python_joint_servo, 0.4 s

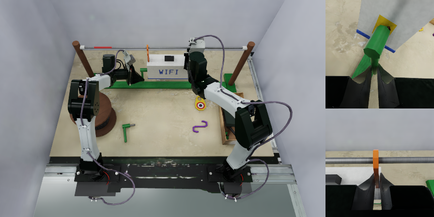R joints 29 99 72 18 28 4, 501 -125 247, 99 0 -15, 0 -100 0, 6. L joints -4 126 82 8 64 18, 488 120 84, 29 -92 -26, -90 -35 26, 11. Camera -171 11 957, 48 -1 -88, 0 -100 1
right.servo_j([0.503, 1.732, 1.260, 0.317, 0.492, 0.067])
right.gripper.move(0.006)
left.servo_j([-0.074, 2.191, 1.429, 0.138, 1.120, 0.305])
left.gripper.move(0.011)

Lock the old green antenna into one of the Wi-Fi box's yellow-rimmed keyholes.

right.servo_j([0.508, 1.733, 1.258, 0.314, 0.499, 0.069])
right.gripper.move(0.000)
left.servo_j([-0.077, 2.211, 1.333, 0.472, 1.110, 0.360])
left.gripper.move(0.000)
